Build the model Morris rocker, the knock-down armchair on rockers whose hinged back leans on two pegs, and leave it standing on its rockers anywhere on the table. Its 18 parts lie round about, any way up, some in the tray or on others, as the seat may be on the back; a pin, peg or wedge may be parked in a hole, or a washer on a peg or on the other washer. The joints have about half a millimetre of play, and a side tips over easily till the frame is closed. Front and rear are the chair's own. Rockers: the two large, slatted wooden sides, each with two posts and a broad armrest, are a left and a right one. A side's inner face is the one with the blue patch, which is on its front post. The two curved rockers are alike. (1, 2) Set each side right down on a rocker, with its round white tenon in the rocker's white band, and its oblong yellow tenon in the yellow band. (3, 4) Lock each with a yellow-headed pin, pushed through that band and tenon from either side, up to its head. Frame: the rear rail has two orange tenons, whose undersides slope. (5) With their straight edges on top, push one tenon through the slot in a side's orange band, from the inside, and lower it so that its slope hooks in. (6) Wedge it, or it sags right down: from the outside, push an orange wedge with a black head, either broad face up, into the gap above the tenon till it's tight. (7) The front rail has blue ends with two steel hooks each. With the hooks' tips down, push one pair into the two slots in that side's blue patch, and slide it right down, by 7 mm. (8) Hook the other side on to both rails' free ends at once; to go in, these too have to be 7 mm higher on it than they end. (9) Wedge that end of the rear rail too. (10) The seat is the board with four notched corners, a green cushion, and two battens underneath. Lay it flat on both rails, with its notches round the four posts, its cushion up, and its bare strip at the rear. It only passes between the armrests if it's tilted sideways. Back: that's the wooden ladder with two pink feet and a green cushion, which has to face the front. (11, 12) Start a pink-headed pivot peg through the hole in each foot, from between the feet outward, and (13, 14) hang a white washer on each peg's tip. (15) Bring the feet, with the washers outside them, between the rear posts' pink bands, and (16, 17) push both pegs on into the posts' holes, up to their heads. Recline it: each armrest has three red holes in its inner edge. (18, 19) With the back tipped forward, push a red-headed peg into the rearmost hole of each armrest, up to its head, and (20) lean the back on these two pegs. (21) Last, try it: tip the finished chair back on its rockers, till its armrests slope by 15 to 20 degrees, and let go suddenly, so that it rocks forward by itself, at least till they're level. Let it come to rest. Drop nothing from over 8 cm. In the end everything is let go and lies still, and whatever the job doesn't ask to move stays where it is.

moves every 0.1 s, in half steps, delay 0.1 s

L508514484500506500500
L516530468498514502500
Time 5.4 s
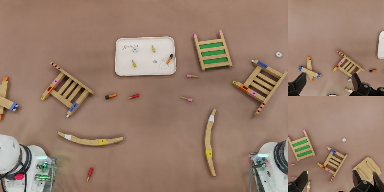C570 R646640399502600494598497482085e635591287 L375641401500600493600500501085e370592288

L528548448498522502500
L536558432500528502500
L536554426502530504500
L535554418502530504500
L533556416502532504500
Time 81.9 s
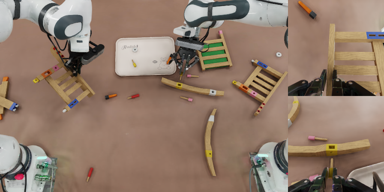C570 R541753371482570431403498524011e620638343 L421727360468587464456452424013e382600306

L556510548518504544490
L568506554524506540490
L582502557528506538490
L564502544520504526490
L568496538518504520490
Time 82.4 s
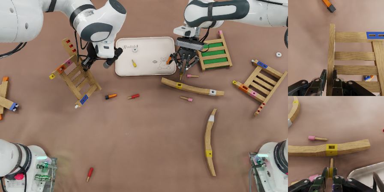C570 R541753371482570431403498524011e620638343 L433727367446582482464458416013e391607314

L570492538520504516490
L570488538522506514490
L582484533522506510490
L588482525522506506490
L592480523522506504490
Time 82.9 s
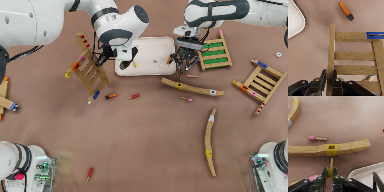C570 R541753371482570431403498524011e620638343 L447724371442582497463471412013e399610314

L566488518516504504490
L564488514514502502490
L568486512514502498490
L580484511516502496490
L566488510512502496490
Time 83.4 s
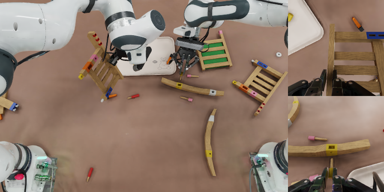C570 R541753371482570431403498524011e620638343 L460719372445583509460484410013e404611312

L572488504512502494490
L578488503514500490490
L588486501516500486490
L572492500512502488490
L574488496512502488490
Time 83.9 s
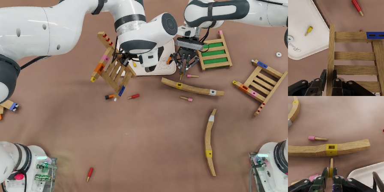C570 R541753371482570431403498524011e620638343 L474715371452585519459497409013e407611309

L576484494514502484490
L586478491516500482490
L568482494512500486490e512506498
L568478490514500484490
L574476488516500482490
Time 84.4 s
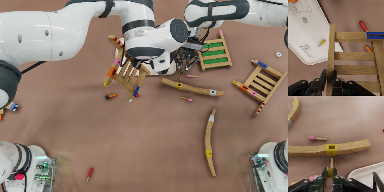C570 R541753371482570431403498524011e620638343 L487711368461588527460510409013e409611307

L582474487518500478490
L588470483520502476490
L590470481522502474490
L582472483522502474490
L580474481524502474490
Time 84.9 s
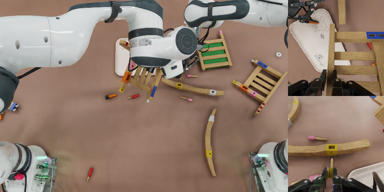C570 R541753371482570431403498524011e620638343 L504705363477589538463528411013e411610304

L578478481526504472490
L560484484522502478490
L560486480526504474490
L564484482530506472490
L570484482536508468490
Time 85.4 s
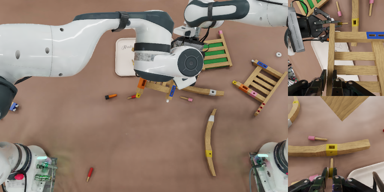C570 R541753371482570431403498524011e620638343 L520701359494585553469549419013e412609300

L568484482538510468490
L562488486538512468490
L556490490538514468490
L548492494538516470490
L544494496538516472490
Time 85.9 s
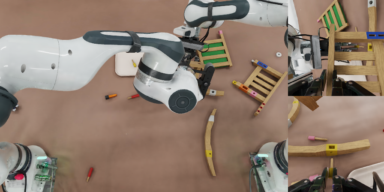C570 R541753371482570431403498524011e620638343 L535698355517567572477574436013e414608296

L540496498540518472490
L538496498540520474490
L538502498538522474490
L536506498538524476490
L536510498538526478490
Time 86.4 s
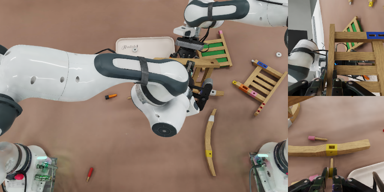C570 R541753371482570431403498524011e620638343 L543697353539542582486591460013e416608293

L536514500538526480490
L534514500538526480490
L534514500538528480490
L532514498538528480490
L530516496536528482490
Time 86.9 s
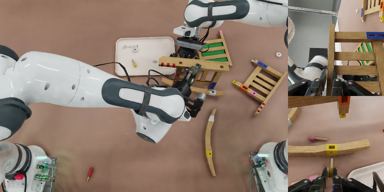C570 R541753371482570431403498524011e620638343 L550698350561516578494599484013e419611293

L524522498530522486490
L520528498526518490490
L514522502518510494490
L510520506512504496490
L506518508508502496490
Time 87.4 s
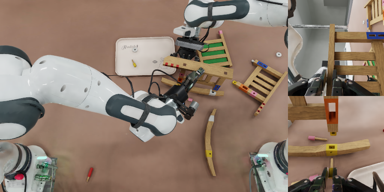C570 R541753371482570431403498524011e620638343 L552702349570503571499600497013e423615295

L506516508508500496490
L506518510508500498490
L504522510508498498490e524520488
L504524510506498498490e526520486
L506520510506498498490
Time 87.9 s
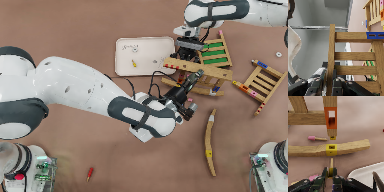C570 R541753371482570431403498524011e620638343 L552705348571502570500600498012e424616295

L508514510506498498490
L508508512506498498490
L506506514506498498490
L506504516506498498490
L506504516506498498490
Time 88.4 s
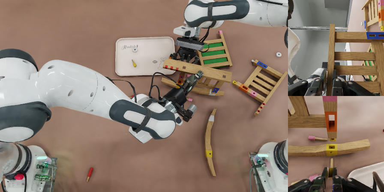C570 R541753371482570431403498524011e620638343 L552706348571501570500600498012e426617294

L508506512
L510506506
L510504502
L506500500
hold
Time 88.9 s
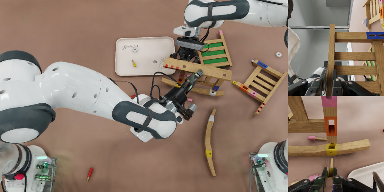C570 R541753371482570431403498524011e620638343 L553707349571499571501600500013e427619293

hold
L498496502
L496498500
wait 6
L498500500
L498502500
L498504498
L500506498
L500510498
L500512498
L500512498e510506490
L500514498e510506488
L500516498
L500516496
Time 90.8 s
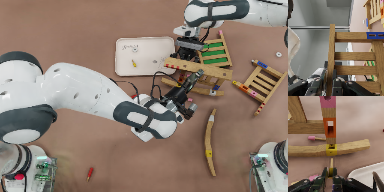C570 R541753371482570431403498524011e620638343 L553707350571498571501600501012e428619293

L502516496
L502516498
L502516498
L504516496
L504516496
L504516494e514508484
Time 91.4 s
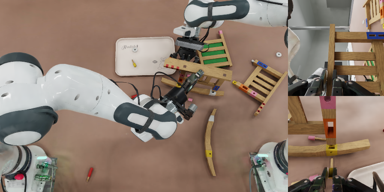C570 R541753371482570431403498524011e620638343 L553708350571499571501600501012e428619292

L502512496e512506482
L502510496
L500510498
L498510500
L496510504
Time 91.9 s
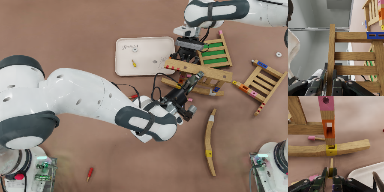C570 R541753371482570431403498524011e620638343 L554708349572498570501600502012e429619290

L496510506
L498512506
L500512506
L502512504
L504510502e512508488
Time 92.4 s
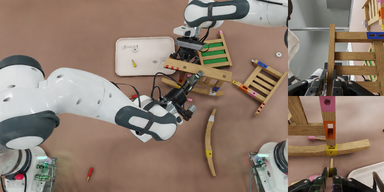C570 R541753371482570431403498524011e620638343 L553709349572498570501600501012e429619290

L504510500e512508486
L504508500
L504508500
L504508500
L502510504498494500490
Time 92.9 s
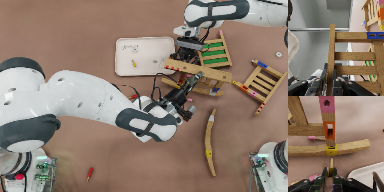C570 R541753371482570431403498524011e620638343 L553709349572498570501600501012e430620289

L502510504
L504510504
L504508504
L504508504
L502506504
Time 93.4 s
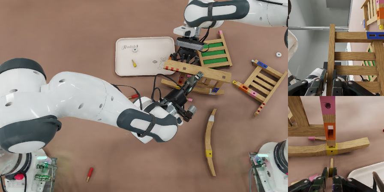C570 R541753371482570431403498524011e620638343 L553710349571499571501600500012e430620289

L502506504
L502506504
L502506504
L502506504
L502506502
L502504500
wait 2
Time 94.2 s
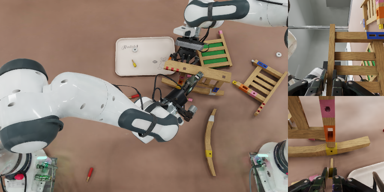C570 R541753371482570431403498524011e620638343 L554711349570499571501600500013e431621289

hold
L500498502502498500490
L502498504502494500490
L502498504
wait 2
L500496500
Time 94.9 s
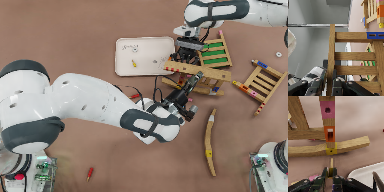C570 R541753371482570431403498524011e620638343 L554712350569499573501600500013e431622288

L500492500
L500492500
L500492500
L500494498
L498496498
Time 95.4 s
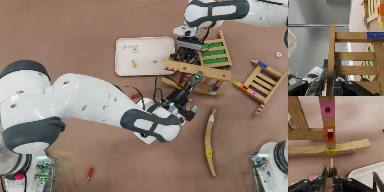C570 R541753371482570431403498524011e620638343 L554711350568498573501600501013e432622288

hold
hold
hold
hold
hold
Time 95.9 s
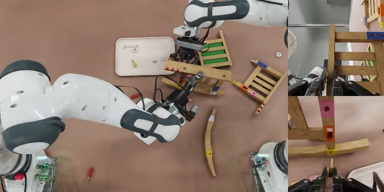C570 R541753371482570431403498524011e620638343 L554711350568498573501600501013e432622288

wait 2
L498500500
L498502500
L498504500
L498506500
L498508500
L500512500
L500514500
L500516500
L500518500
L500520500
L502522500
L502522500
L502520500
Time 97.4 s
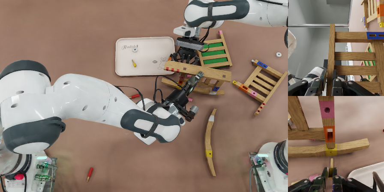C570 R541753371482570431403498524011e620638343 L554712350568498573501600501013e432622289

L502518502
L502516502
L502514502e510510494
L504514502e508508494
L504510502
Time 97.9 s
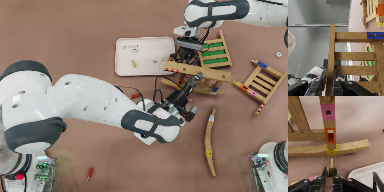C570 R541753371482570431403498524011e620638343 L554713350568499573501600501013e432623288

L504506502
L506502502
L504502502
L504502502
hold
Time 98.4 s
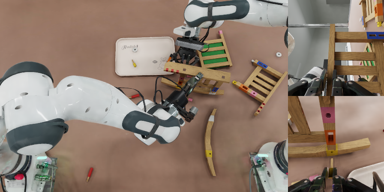C570 R541753371482570431403498524011e620638343 L554714350568498573501600502013e433623288

hold
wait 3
R500502496 L500500498
R500502494498498500490 L500500500
R500502490498496502490
R500502486
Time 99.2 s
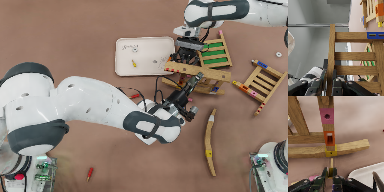C570 R541753370482570431403498523011e620638343 L554714350568498573501600501013e433624288

R498502486
R500502486
R500502488
R500502490
R500502494
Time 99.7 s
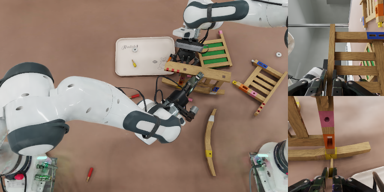C570 R541754368483570430403498522011e620638343 L555714350568498573501600501012e433624288

hold
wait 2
R502500498
hold
R502500496
R500498496
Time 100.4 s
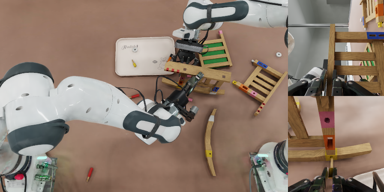C570 R541754368483569430402498522011e620638343 L555714350568498573501600501012e433624288

R500498496
R500498496
R502498496
R502500496
R504498498
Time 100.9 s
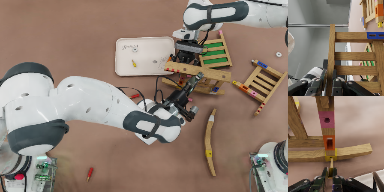C570 R540754367483569430402497522011e620638343 L555714350568498573501600501012e433624288

R504498498
R504494498
R504492498
R502492498
R502490498
R500490498
R500492496
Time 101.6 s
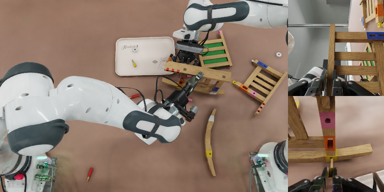C570 R540754367482569430402497522011e621638343 L555714350568498573501600501012e433624288

R500494496
R500496498
R500498498
R498500498
R500502496
R500502496
R500502496
R500502498
R502500498
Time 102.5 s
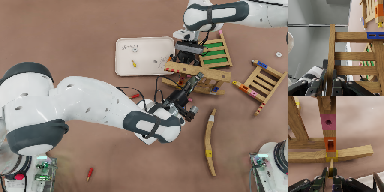C570 R540754366483570430402497522011e621637343 L554714350568499573501600501013e433623288

hold
R502498498
R502496496
R500496496
R500496496
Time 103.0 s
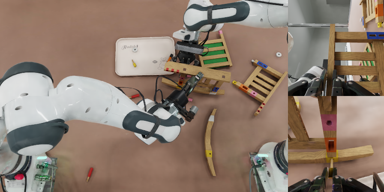C570 R540754366483570431402497522011e621637343 L554714350568499573501600501013e433623288

R500498496
R498498496
R498498496
hold
hold
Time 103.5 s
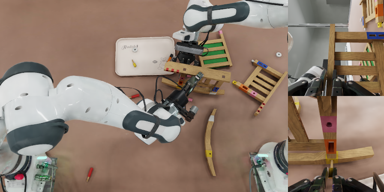C570 R540754365483570430402497521011e621637342 L554714350568499573501600501013e433623288

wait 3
R500498498
hold
R498498494
R498500492
R496500490
R496500488
R496500488
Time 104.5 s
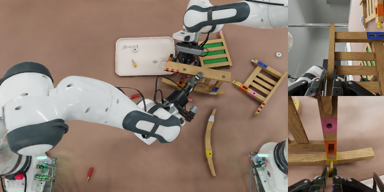C570 R540754364483570431402497521011e621636342 L554714350568499573501600501013e433623288

R496500486
R496500486
R496500486
R496500486
R496500486
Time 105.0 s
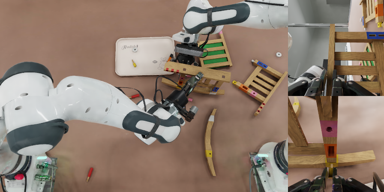C570 R540754363483570431402497521011e621635342 L554714350568499573501600501013e433623288

R496500486
R496500486
R496500486
R496500488
R498500490
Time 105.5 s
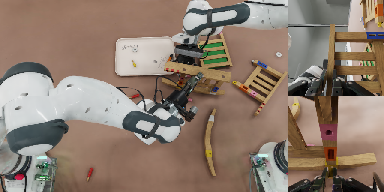C570 R539754361483570431402497521011e621635342 L554714350568499573501600501012e433623288

R498500492
R498500494
R498500494
R498500494
R498500496
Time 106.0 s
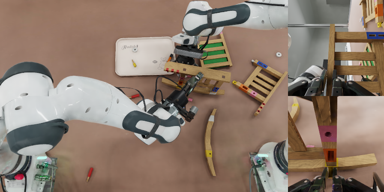C570 R539754360483570431402497521011e621634341 L554714350568499573501600501012e433623288

hold
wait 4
R500500500
R500500500500498502514
R500500500500498502510
R500500500500498502510
